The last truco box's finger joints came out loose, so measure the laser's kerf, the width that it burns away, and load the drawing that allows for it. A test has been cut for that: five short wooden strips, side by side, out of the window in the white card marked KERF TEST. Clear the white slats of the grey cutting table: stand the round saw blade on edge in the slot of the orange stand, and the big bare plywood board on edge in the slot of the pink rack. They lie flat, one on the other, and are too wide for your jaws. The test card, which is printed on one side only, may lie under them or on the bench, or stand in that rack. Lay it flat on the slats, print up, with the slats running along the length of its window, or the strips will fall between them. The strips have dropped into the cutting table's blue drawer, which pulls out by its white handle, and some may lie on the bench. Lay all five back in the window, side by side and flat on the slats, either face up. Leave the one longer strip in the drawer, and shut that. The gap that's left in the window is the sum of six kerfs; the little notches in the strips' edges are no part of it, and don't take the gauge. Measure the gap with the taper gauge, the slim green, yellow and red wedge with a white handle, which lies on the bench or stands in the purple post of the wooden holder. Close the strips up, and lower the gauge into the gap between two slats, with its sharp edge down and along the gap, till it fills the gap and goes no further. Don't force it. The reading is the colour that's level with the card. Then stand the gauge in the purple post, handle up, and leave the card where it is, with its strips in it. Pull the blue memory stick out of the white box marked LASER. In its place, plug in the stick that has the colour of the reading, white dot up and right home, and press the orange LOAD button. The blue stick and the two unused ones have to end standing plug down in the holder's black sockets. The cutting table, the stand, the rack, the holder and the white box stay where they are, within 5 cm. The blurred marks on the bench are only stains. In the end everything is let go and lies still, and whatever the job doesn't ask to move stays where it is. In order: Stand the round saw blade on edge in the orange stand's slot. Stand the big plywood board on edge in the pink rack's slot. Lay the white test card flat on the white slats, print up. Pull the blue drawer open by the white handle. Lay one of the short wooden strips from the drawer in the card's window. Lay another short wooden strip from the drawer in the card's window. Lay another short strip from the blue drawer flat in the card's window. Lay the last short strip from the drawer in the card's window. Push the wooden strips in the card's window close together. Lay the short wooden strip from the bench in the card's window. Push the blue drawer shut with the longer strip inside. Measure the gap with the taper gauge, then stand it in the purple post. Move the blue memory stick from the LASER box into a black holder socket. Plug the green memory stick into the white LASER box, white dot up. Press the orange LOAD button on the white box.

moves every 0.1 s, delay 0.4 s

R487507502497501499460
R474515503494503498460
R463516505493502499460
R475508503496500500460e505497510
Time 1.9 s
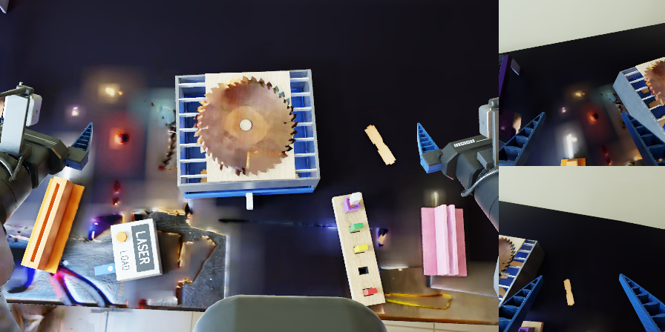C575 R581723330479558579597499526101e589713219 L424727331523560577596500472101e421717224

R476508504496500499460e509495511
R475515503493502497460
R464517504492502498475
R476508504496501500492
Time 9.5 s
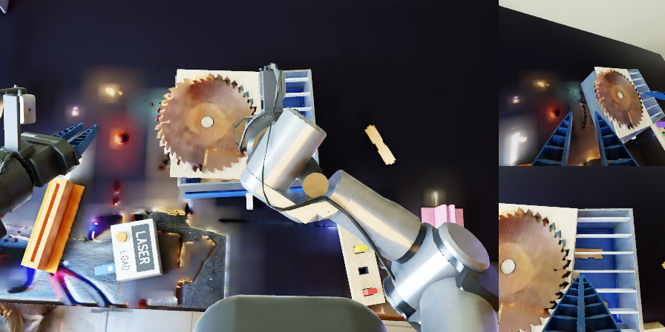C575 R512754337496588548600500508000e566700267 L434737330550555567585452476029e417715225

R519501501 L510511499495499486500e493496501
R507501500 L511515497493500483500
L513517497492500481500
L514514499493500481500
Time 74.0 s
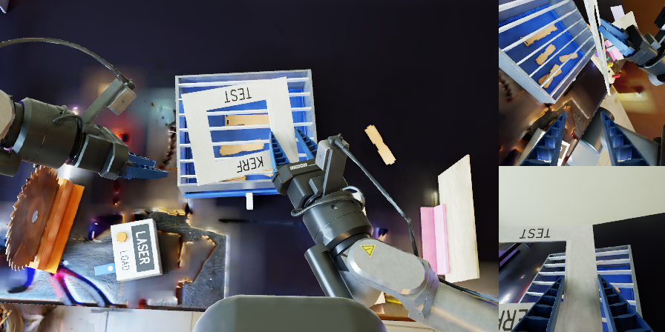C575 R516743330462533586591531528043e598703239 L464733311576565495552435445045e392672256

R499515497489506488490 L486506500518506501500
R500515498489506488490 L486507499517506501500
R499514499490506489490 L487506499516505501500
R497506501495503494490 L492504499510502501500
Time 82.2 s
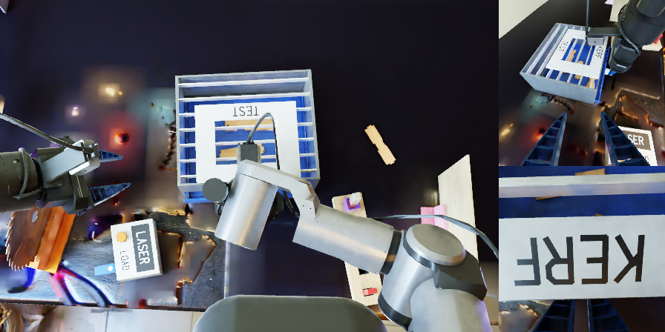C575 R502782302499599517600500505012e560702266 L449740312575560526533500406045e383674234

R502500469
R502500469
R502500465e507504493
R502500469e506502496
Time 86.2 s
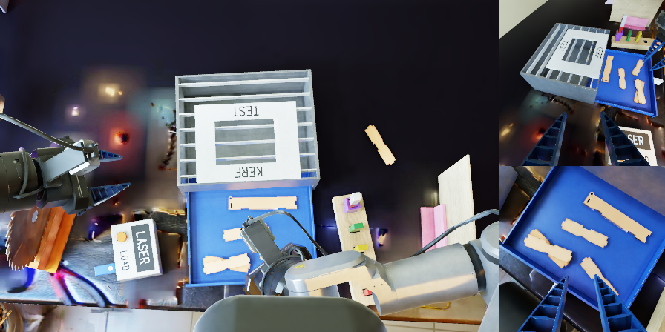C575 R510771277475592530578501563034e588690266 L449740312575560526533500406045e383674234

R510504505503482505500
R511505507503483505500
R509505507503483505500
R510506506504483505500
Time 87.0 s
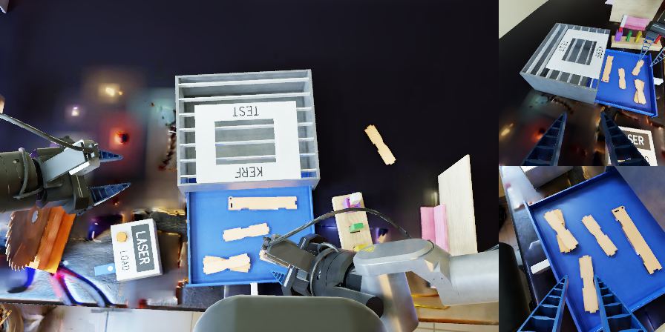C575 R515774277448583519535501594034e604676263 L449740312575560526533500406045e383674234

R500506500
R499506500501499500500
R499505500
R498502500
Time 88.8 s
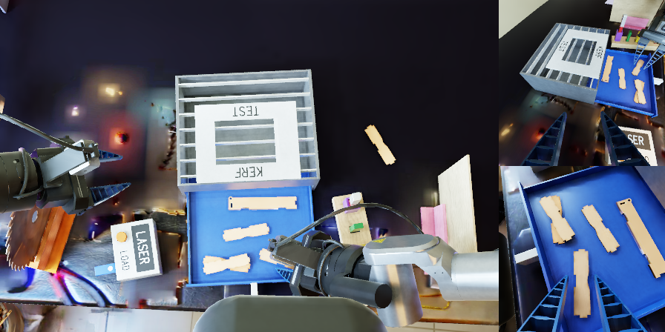C575 R516782279446582517529499596034e603679261 L449740312575560526533500406045e383674234

R499503500e502506494
R500504499
R501504499
R500500500
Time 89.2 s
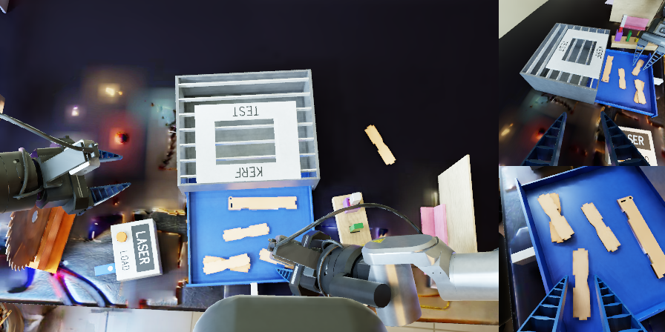C575 R516783279446582517528499596034e603680261 L449740312575560526533500406045e383674234

R500500500
hold
hold
R501501499500500500494
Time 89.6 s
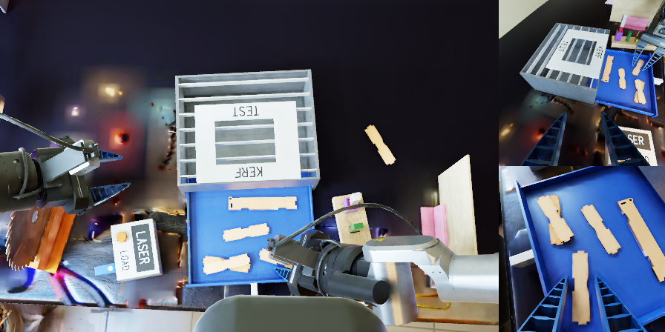C575 R516783279445582517529499596034e603682260 L449740312575560526533500406045e383674234

R501501499500500500494
R501500500500500500488
R501500500500500500488
R501500500500500500488
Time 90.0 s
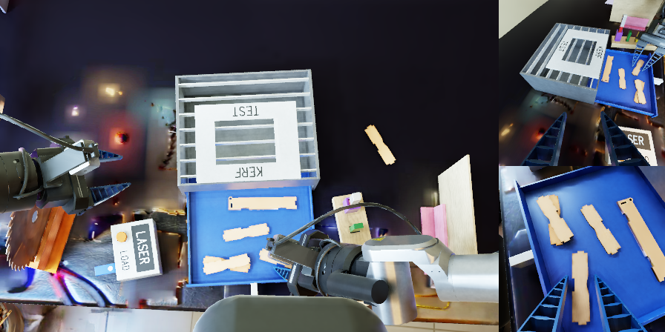C575 R515783280445582517529499596033e603682260 L449740312575560526533500406045e383674234

R501501500500500500489
R501501500500500500494
R501500500500500500494
R501500500500500500494
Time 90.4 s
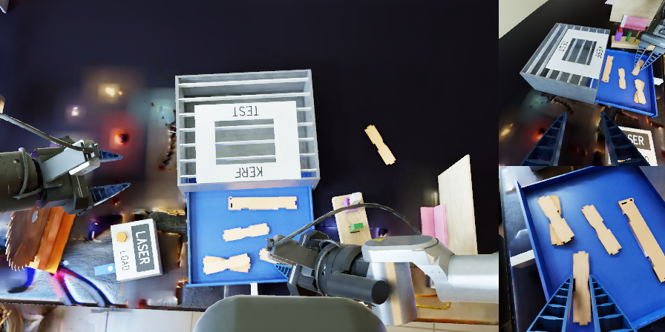C575 R515783279445582517529499596021e603682260 L449740312575560526533500406045e383674234

R501500500500500500504
hold
hold
hold
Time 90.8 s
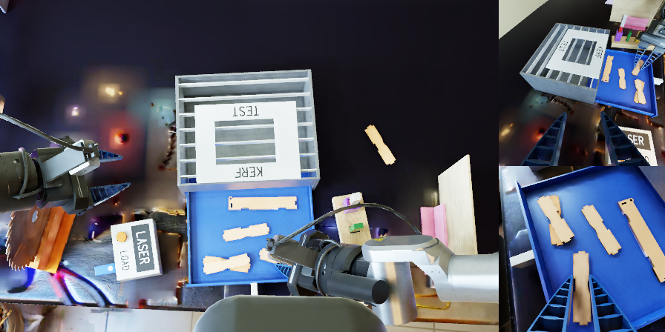C575 R515783279445582517529499596020e603681260 L449740312575560526533500406045e383674234

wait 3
R499487502500502500500
R498473504500504500500
R492467515501510500500
R488468523501516500500
R484469524501518501500
R483470521500518502500
R484472521500518501500
R484475522500518501500
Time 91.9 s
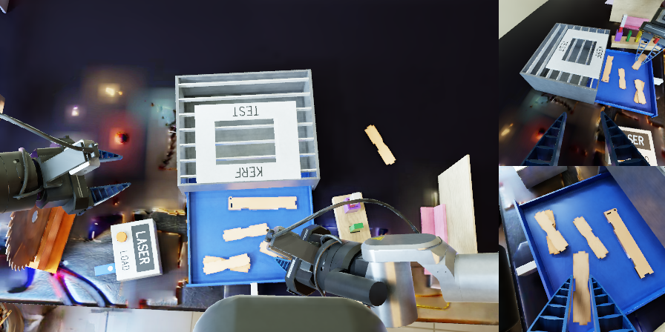C575 R515774283448583523539499592020e605679260 L449740312575560526533500406045e383674234

R482478524501517501500
R481479527501517501500
R480485529500518501500
R479490532501518501500
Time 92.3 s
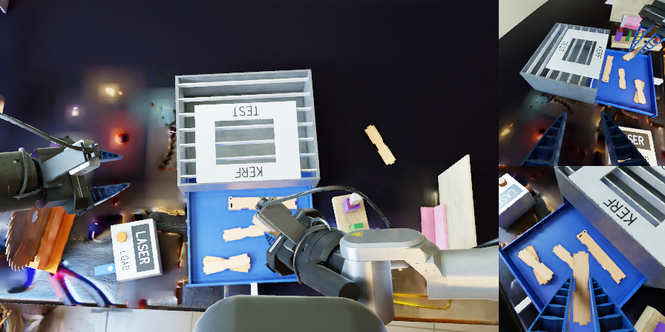C575 R510763292457583536563499578020e601682262 L449740312575560526533500406045e383674234

R479494532501518501500
R480496532500518501500
R480497532500518501500
R480498532500519500500
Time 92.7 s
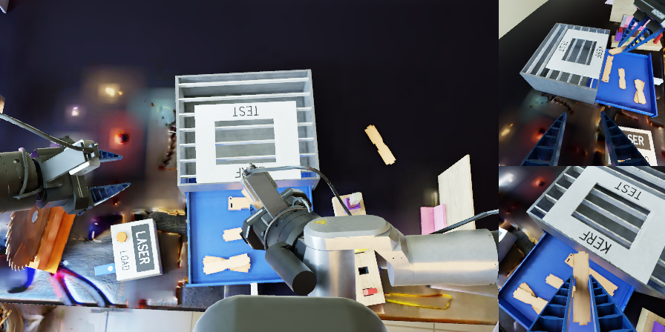C575 R504757303467582546581499559020e590687267 L449740312575560526533500406045e383674234

R480498530501517500500
R482497526501515501500
R487497520500512501500
R490498516500509500500
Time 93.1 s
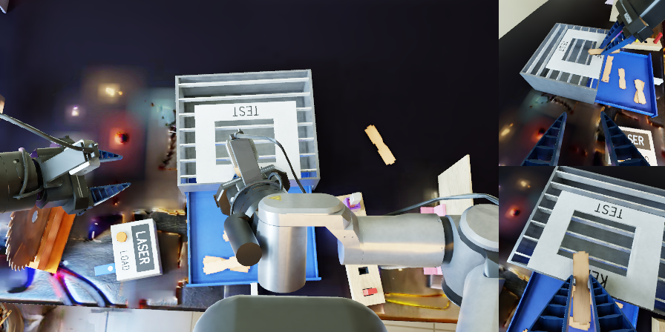C575 R497757316481582553594499535020e575691272 L449740312575560526533500406045e383674234

R491500513500508500500
R492500511500507500500
R494499509500506500500
R495499507500505501500
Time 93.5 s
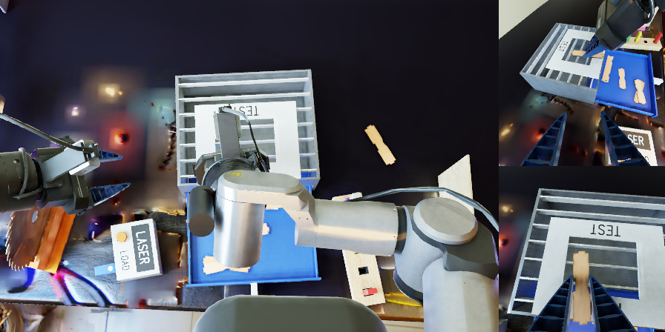C575 R492756326491582556599499516020e561693274 L449740312575560526533500406045e383674234

R496501504
R497503502
R498505501e497496503
R498506500e498496503
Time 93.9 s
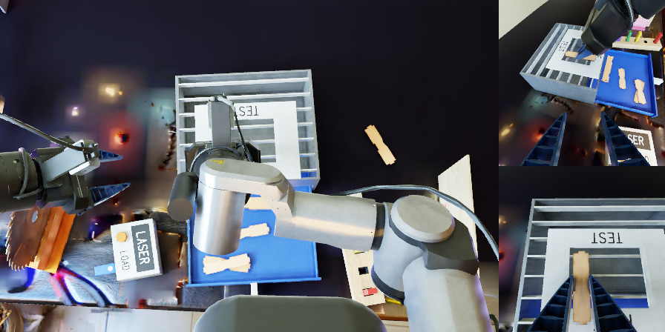C575 R490757330497582557600499507020e554692275 L449740312575560526533500406045e383674234

R500503502
hold
hold
hold
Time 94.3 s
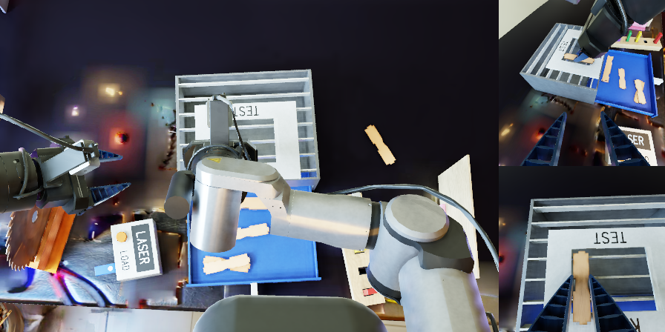C575 R489759331497582557600500505020e553692275 L449740312575560526533500406045e383674234

hold
R498500502
R497500504
R497499504
R498500502
hold
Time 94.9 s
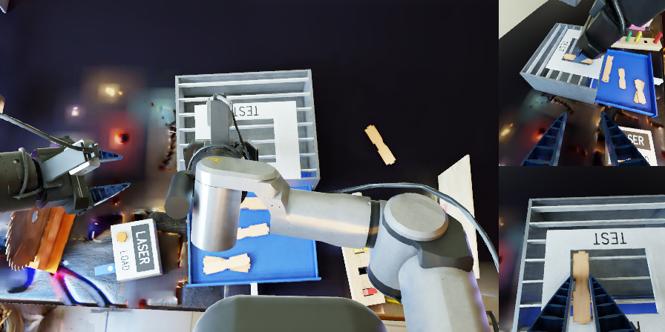C575 R489759331497582557600500505020e553691275 L449740312575560526533500406045e383674234

hold
hold
R499499499500500500514
R499499499500500500505
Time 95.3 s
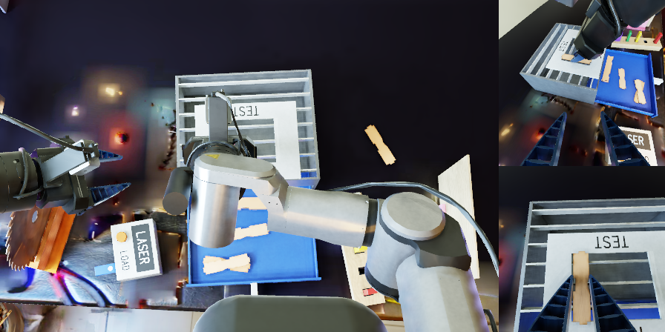C575 R489759333497582557600500505020e552691275 L449740312575560526533500406045e383674234

hold
hold
hold
hold
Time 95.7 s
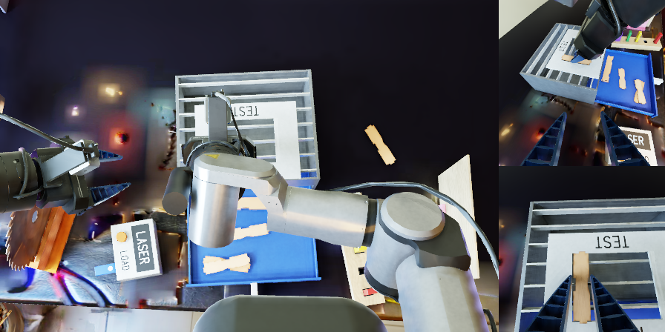C575 R488759332497582557600500505026e551691275 L449740312575560526533500406045e383674234

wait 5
R500491498500496500500
R501483496500493500500
R504487488499487500500
R505496479498483499500
R506502478498482499500
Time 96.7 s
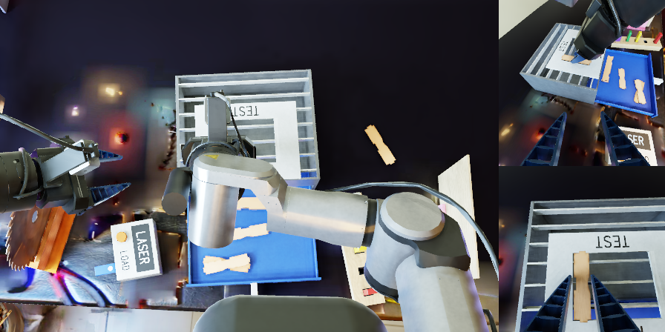C575 R488759332497582557600500506026e552691275 L449740312575560526533500406045e383674234

R505503481498481499500
R506503482498481498500
R507502480498481498500
R507502477498481499500
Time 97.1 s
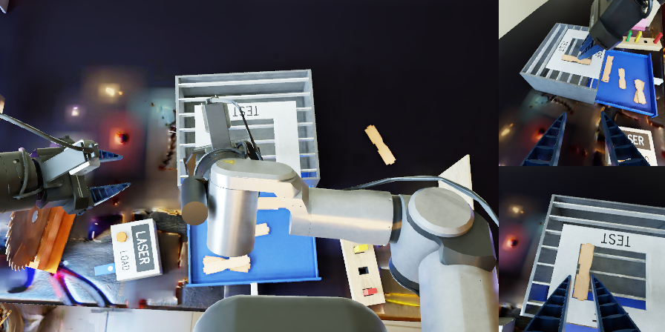C575 R488754326486583554596500526026e561689277 L449740312575560526533500406045e383674234

R507502477499482499500
R507504476498482498500
R507505475498482498500
R507505477499482499500
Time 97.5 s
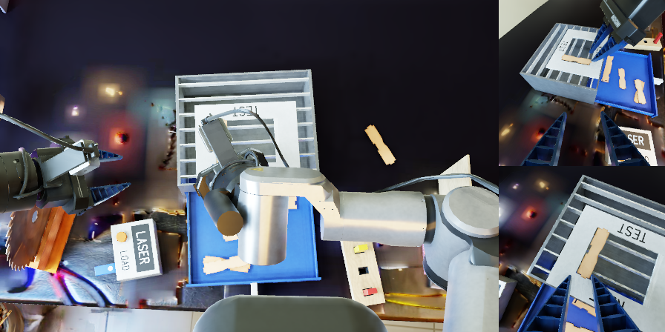C575 R489754318473585546585499553026e571686277 L449740312575560526533500406045e383674234

R506506476498481499500
R507508477498481498500
R506509479499482498500
R506511479499482498500
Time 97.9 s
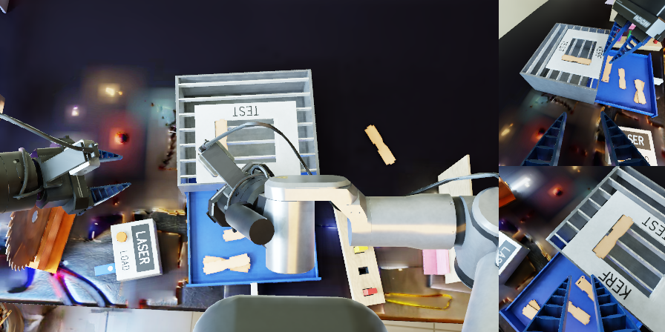C575 R490755308463586535568499574026e579683276 L449740312575560526533500406045e383674234

R506512479500481498500
R507514481500482497500
R507516481499482497500
R506516482500482498500
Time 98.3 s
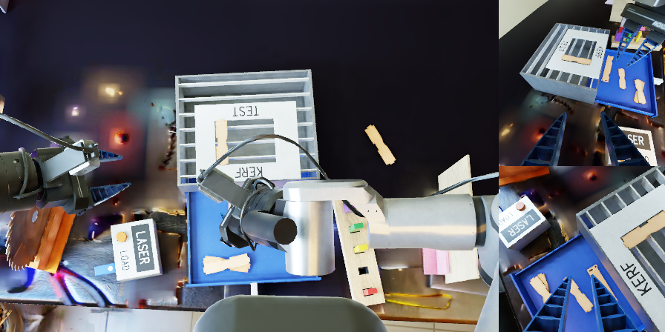C575 R492758298457587522544500590026e584679275 L449740312575560526533500406045e383674234

R507517483500482498500
R507518482499482497500
R505518483500483497500
R503511489500490498500
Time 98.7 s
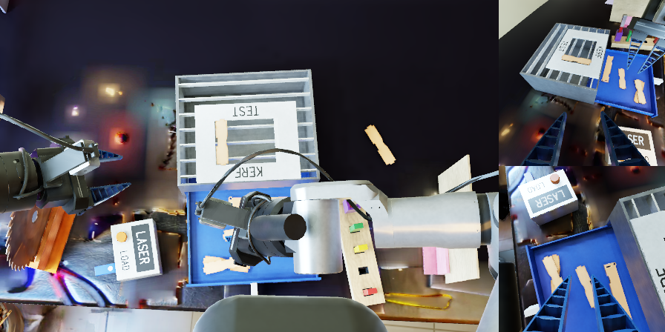C575 R493763289455589509518499598026e585677276 L449740312575560526533500406045e383674234

R503510491499491499500
R503511491500488499500
R503512491500489498500
R502507494500494499500
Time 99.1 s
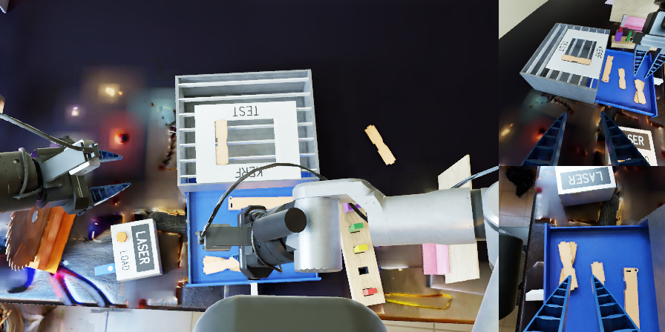C575 R495770282457590498493499600026e583676278 L449740312575560526533500406045e383674234

R501507498
R502508499
R502509497
R501509497
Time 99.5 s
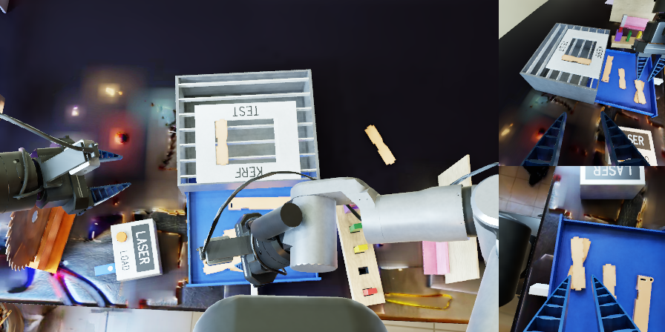C575 R495773279459591492479499598026e581676279 L449740312575560526533500406045e383674234

R501509497499499500500
R502508498
R502507498
R501505498
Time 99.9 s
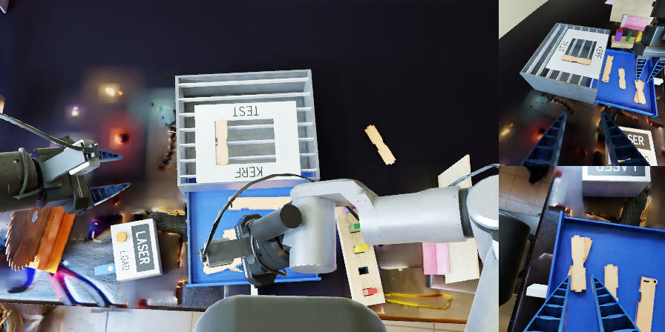C575 R495775279459591492478499597026e580677278 L449740312575560526533500406045e383674234

R501503498
R501502499
R501502498
R501502498
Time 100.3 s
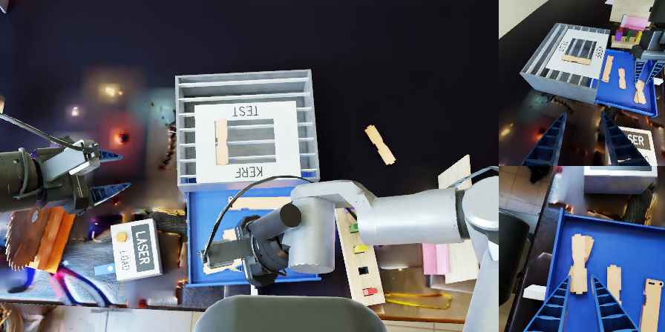C575 R495778278459591491477499597026e579678278 L449740312575560526533500406045e383674234

R501502498
R501501498
R501501498
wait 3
R502503500500500500506
R504505501500500500506
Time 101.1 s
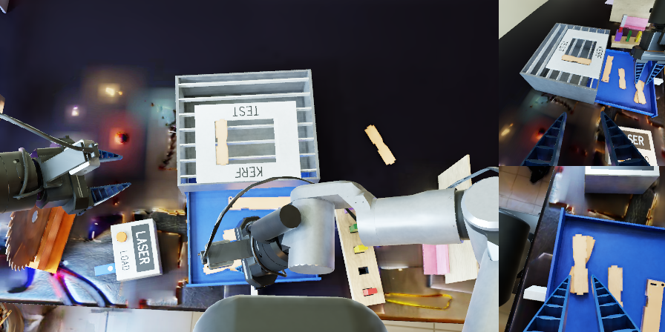C575 R495778278459591491477499597026e579678278 L449740312575560526533500406045e383674234

R504506501
R503506501
R502506501
R501504500
R500503499
R500504500
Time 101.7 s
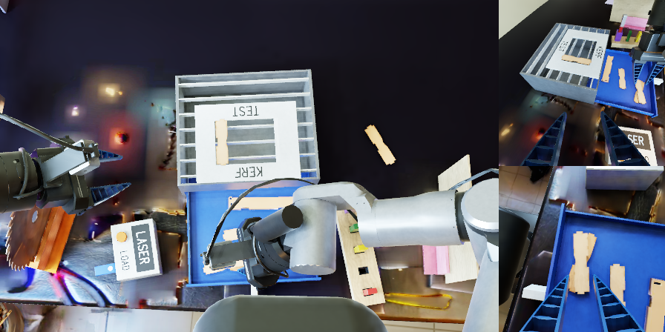C575 R496780278459591491477499597031e579679278 L449740312575560526533500406045e383674234

R500504500e501507496
R500504500e501507496
R499503500
R500503501
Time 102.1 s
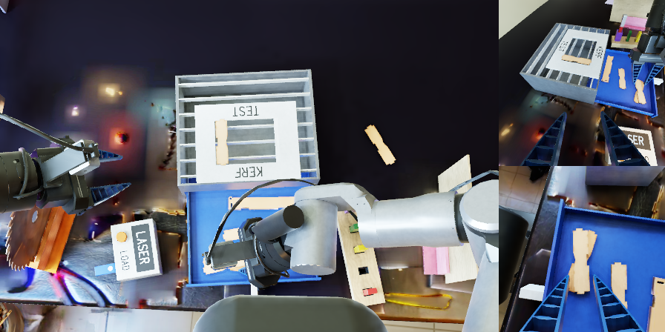C575 R497781278459591491477499597031e579680277 L449740312575560526533500406045e383674234

R500500500
hold
hold
hold
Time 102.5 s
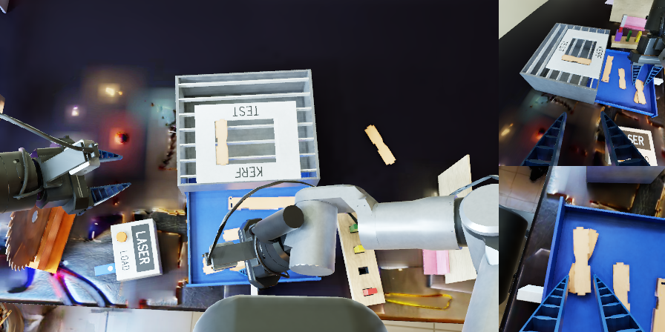C575 R497783278459591491477500597031e580682276 L449740312575560526533500406045e383674234

R500501500500500500494
R500501500500500500494
R500500501500500500488
R500500501500500500488
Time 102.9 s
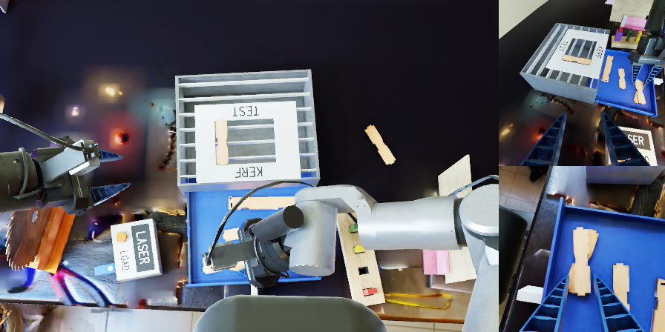C575 R497782278458591491477499597031e580682276 L449740312575560526533500406045e383674234

R500500501500500500488
R500500501500500500489
R500500502500500500494
R500500502500500500494
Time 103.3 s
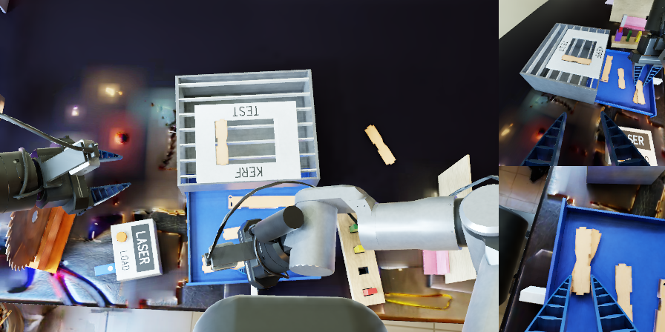C575 R497783278458590490477500597022e580682276 L449740312575560526533500406045e383674234

R500500502501500500494
R500500501501500500504
R501500501
hold
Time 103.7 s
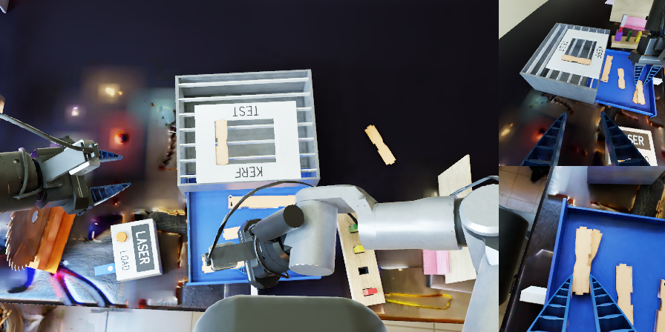C575 R497783277458590490477500597021e580682276 L449740312575560526533500406045e383674234

hold
hold
hold
R500495500
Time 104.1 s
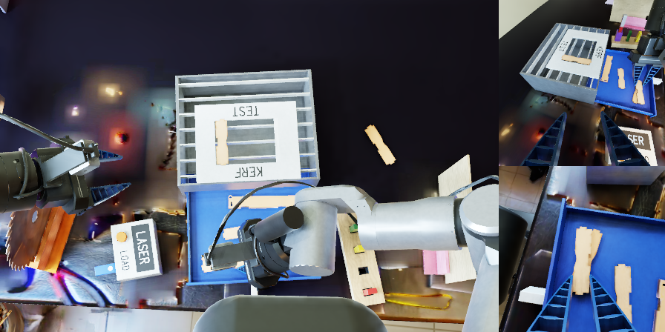C575 R496782278458590491477499597021e580682276 L449740312575560526533500406045e383674234

R500490500
R499486502
R498484503
R498489502
R498495502
R499499502
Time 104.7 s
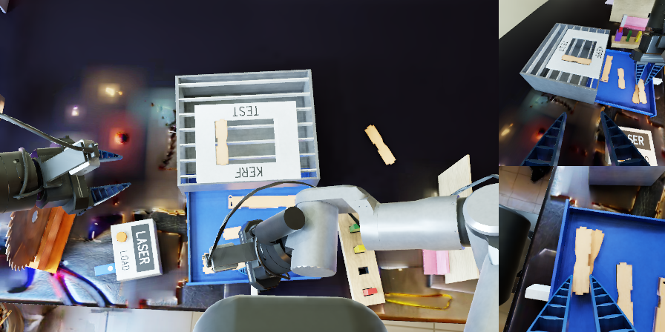C575 R497781277459591490477500597021e580681276 L449740312575560526533500406045e383674234

R499499502
R499499502
R499499502
R499499502
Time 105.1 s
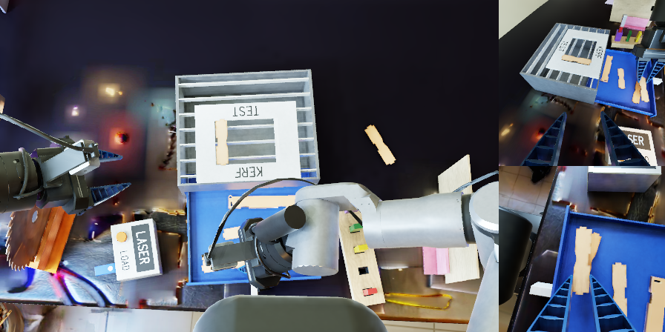C575 R497777277459591491477499597021e581679277 L449740312575560526533500406045e383674234

R499499501
R499499501
R499499501
R499499501
R499499501
R499499501
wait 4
R499491506500508500500
R499483512500516500500
R499480515500518500500
R499481513500519500500
R499481513500519501500
R499481512500518501500
R499483514500518500500
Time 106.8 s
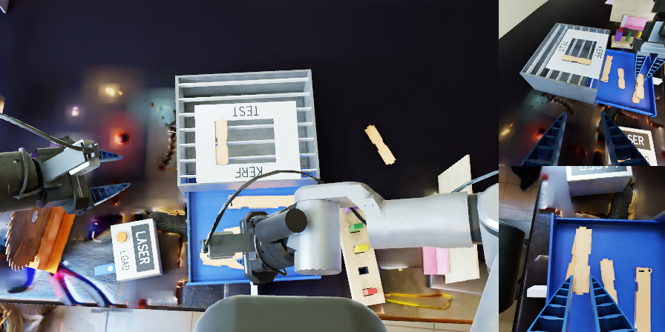C575 R496773281458591497492499600021e583678277 L449740312575560526533500406045e383674234

R498484513500518500500
R498486513500519500500
R497487512500518501500
R497489514500518501500
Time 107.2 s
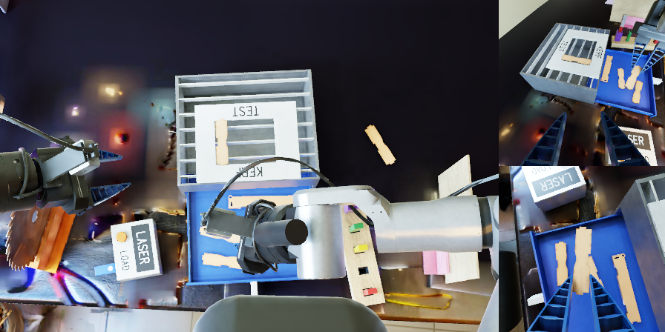C575 R496765288458590509520499598021e586678275 L449740312575560526533500406045e383674234

R498490517499519500500
R497493519500518500500
R497496522500518500500
R497499521500518501500
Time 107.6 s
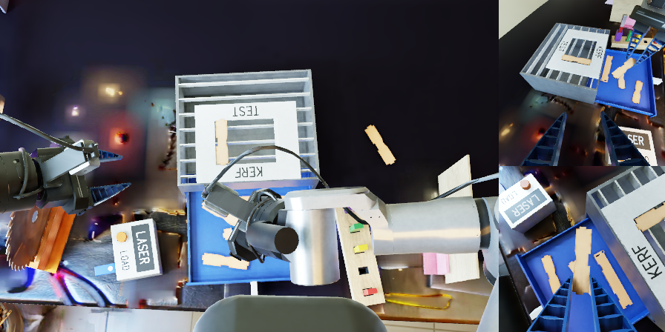C575 R496759294463590521547499588021e585679275 L449740312575560526533500406045e383674234

R498500521500519500500
R498501519500519500500
R497501521500519500500
R498501521500519500500
